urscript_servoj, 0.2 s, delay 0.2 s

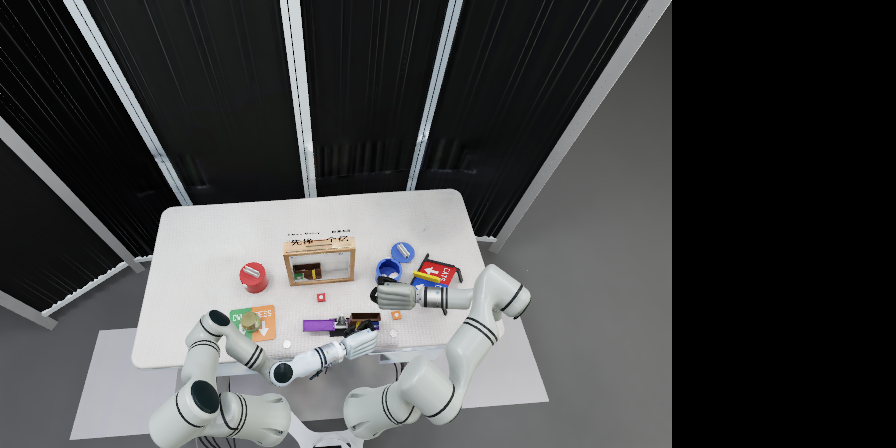R joints 52 -60 -20 -77 -126 86 -45, 349 -203 164, 54 12 -83, -21 98 0, 33, tips -17 95 112, -33 124 135, -29 87 77, -41 86 60, -60 81 54. L joints -64 -117 -11 -101 49 50 142, 261 -125 70, 60 3 -80, -12 -98 -13, 19, tips 16 95 109, 41 112 136, 36 84 80, 49 85 63, 64 81 53. Camera -121 -46 1233, 55 -2 -83, -6 -100 -1
servoj([0.9041, -1.0538, -0.3548, -1.3475, -2.2060, 1.5041, -0.7812]) # right
rq_move(174) # right
set_thumb([-0.017, 0.095, 0.112]) # right
set_index([-0.033, 0.124, 0.135]) # right
set_middle([-0.029, 0.087, 0.077]) # right
set_ring([-0.041, 0.086, 0.060]) # right
set_little([-0.060, 0.081, 0.054]) # right
servoj([-1.1232, -2.0403, -0.1877, -1.7624, 0.8537, 0.8758, 2.4865]) # left
rq_move(208) # left
set_thumb([0.016, 0.095, 0.109]) # left
set_index([0.041, 0.112, 0.136]) # left
set_middle([0.036, 0.084, 0.080]) # left
set_ring([0.049, 0.085, 0.063]) # left
set_little([0.064, 0.081, 0.053]) # left

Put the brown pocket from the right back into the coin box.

rq_move(161) # right
set_index([-0.033, 0.123, 0.135]) # right
set_little([-0.060, 0.081, 0.055]) # right
servoj([-1.1250, -2.0364, -0.1965, -1.7044, 0.8853, 0.8291, 2.4300]) # left
rq_move(211) # left
